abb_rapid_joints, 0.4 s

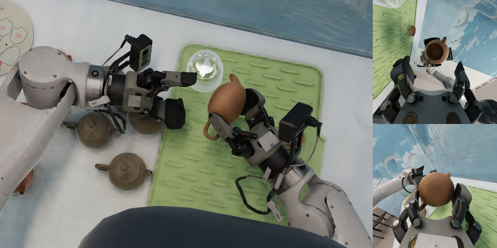R joints -81 -65 56 -89 -40 -30 -7, 418 0 164, 60 79 14, 72 -45 -53, 85. L joints 68 -68 -72 -76 -26 13 -70, 414 65 166, 14 -98 -14, 36 -8 93, 99. Camera 179 18 1012, 22 5 -97, 22 -98 0
T_ROB_R: MoveAbsJ [-80.6,-64.8,55.6,-88.7,-40.1,-29.9,-7.4], vmax, fine, tool0;
T_ROB_R: g_MoveTo 85.2;
T_ROB_L: MoveAbsJ [67.8,-68.1,-72.1,-75.6,-25.7,13.1,-70.4], vmax, fine, tool0;
T_ROB_L: g_MoveTo 99.2;

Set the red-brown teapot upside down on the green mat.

T_ROB_R: MoveAbsJ [-77.0,-59.1,56.8,-100.0,-36.9,-8.3,18.1], vmax, fine, tool0;
T_ROB_R: g_MoveTo 43.7;
T_ROB_L: MoveAbsJ [83.2,-50.0,-78.3,-100.9,-15.8,16.8,-60.8], vmax, fine, tool0;
T_ROB_L: g_MoveTo 100.1;
